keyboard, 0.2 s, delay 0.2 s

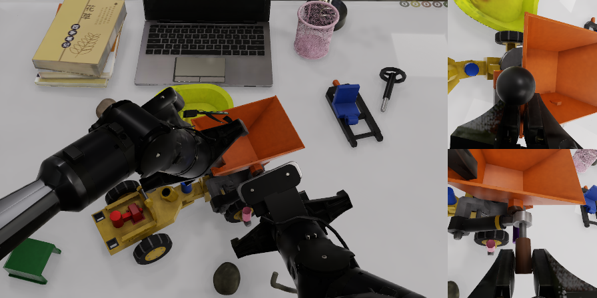R 80 585 302, -10 65 75, 91 -25 33, 15. L -19 566 360, 33 85 41, 83 -47 29, 3. Camera 726, 0 83 56, 100 0 0

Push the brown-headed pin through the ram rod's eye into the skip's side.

R> a2 x15 L> x3
